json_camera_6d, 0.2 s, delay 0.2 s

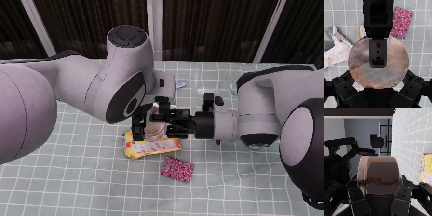R -18 44 830, -100 -2 4, 2 50 87, 59. L -54 41 823, 2 52 85, -4 85 -52, 77. Camera 887, 0 -50 -86
{"right": {"position": [-0.018, 0.044, 0.830], "rotation": [0.040, -0.869, 0.494, 0.024, 0.495, 0.868], "gripper": 0.059}, "left": {"position": [-0.054, 0.041, 0.823], "rotation": [0.999, 0.026, -0.043, -0.044, 0.854, -0.518], "gripper": 0.077}}

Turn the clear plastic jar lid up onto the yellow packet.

{"right": {"position": [-0.021, 0.039, 0.830], "rotation": [0.048, -0.863, 0.502, -0.004, 0.503, 0.864], "gripper": 0.018}, "left": {"position": [-0.057, 0.033, 0.821], "rotation": [0.999, 0.045, -0.028, -0.053, 0.862, -0.503], "gripper": 0.038}}
